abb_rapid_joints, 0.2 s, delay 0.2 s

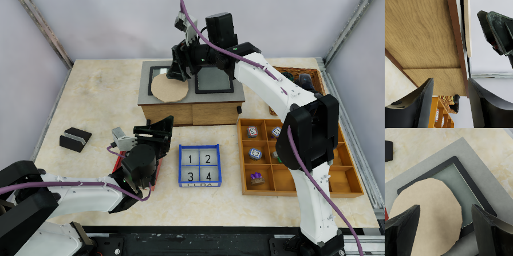R joints 28 132 123 -20 -38 -7, 509 65 205, 34 86 -37, 88 -43 -20, 65. L joints -46 91 23 58 -44 -86, 336 84 143, 99 -4 -13, 12 -18 98, 45. Camera -5 -5 709, 50 2 -87, 0 -100 -2
T_ROB_R: MoveAbsJ [27.5,131.5,123.1,-19.7,-37.6,-7.0], vmax, fine, tool0;
T_ROB_R: g_MoveTo 64.9;
T_ROB_L: MoveAbsJ [-46.1,90.9,23.2,58.1,-43.8,-86.1], vmax, fine, tool0;
T_ROB_L: g_MoveTo 44.9;

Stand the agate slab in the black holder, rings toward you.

T_ROB_R: MoveAbsJ [27.8,130.8,116.4,-12.6,-36.9,-5.7], vmax, fine, tool0;
T_ROB_R: g_MoveTo 65.4;
T_ROB_L: MoveAbsJ [-41.6,101.5,28.1,73.7,-42.9,-89.6], vmax, fine, tool0;
T_ROB_L: g_MoveTo 45.9;
